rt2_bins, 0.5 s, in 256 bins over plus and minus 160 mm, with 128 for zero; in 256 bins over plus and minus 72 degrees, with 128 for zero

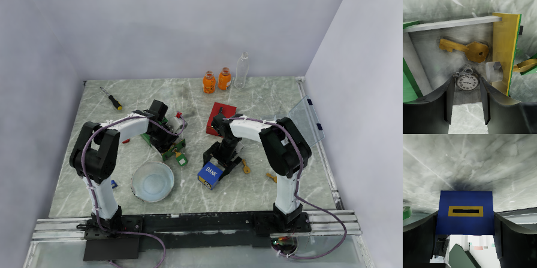R 204 -66 35, -28 25 -93, -65 -76 -1, 74. L 327 141 25, 16 -30 -94, -82 -57 4, 38. Camera -175 -1 952, 52 -2 -85, -3 -100 0

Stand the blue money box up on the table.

0 128 128 143 128 128 128 161 128 128 143 128 128 128 255
